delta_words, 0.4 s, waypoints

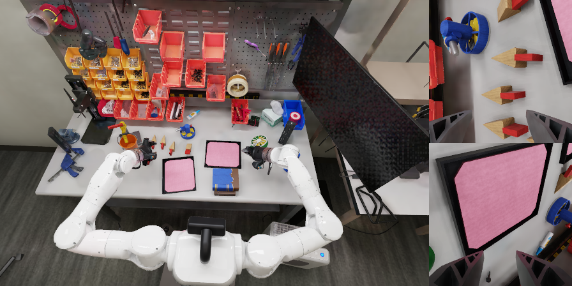R 178 1077 647, -56 67 49, -75 -66 3, 27. L -325 1075 661, 30 68 67, -12 72 -68, 45. Camera 1198, 1 84 54, 100 -1 0

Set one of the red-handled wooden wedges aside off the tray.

R right 0 tipaway 0 open 1 L right 8 down 3 away 33 tipnear 7 ccw 19 tipright 10 open 1
